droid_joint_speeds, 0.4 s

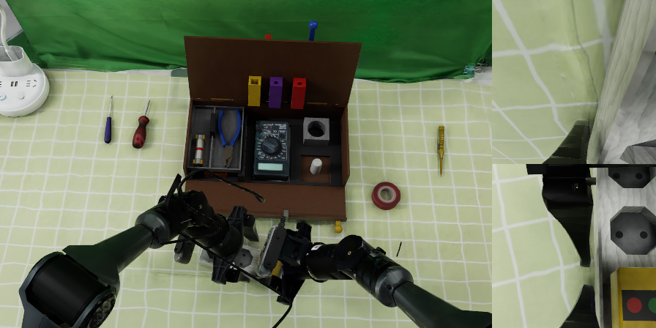R joints 34 99 -48 62 28 -96, 256 -18 61, 12 57 -82, 98 -21 0, 61. L joints -32 111 -64 -41 45 -78, 274 24 29, -10 -50 -86, 98 -20 0, 77. Camera 11 9 1027, 42 3 -91, 7 -100 0

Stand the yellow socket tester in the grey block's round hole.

[-0.01, 0.01, -0.01, 0.00, 0.01, -0.01, 0.38, 0.00, -0.01, 0.01, -0.01, -0.03, 0.01, 0.57]
